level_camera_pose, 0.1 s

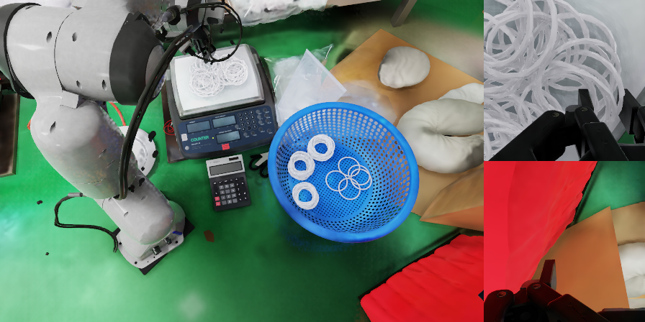R 464 564 -51, 35 88 32, -71 3 70, 89. L -129 788 700, 4 100 3, -64 0 77, 30. Camera 963, 0 93 38, 100 0 0
R616641237535588532429503570089 L468697425504600503436500577030

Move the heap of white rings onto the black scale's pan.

L468696425504600503436500577000
